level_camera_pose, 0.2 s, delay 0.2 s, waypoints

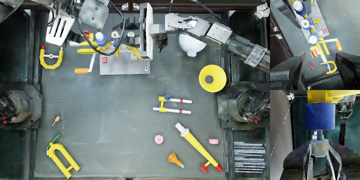R -47 571 212, -93 38 2, -1 3 -100, 20. L -119 505 203, 30 95 -4, -31 6 -95, 48. Camera 857, 2 100 8, 100 -2 0
R488643303407538502499503400020 L470626301530595496469506405048

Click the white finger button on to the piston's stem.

R489637303408539502500507400000 L470626301530595496469506405049
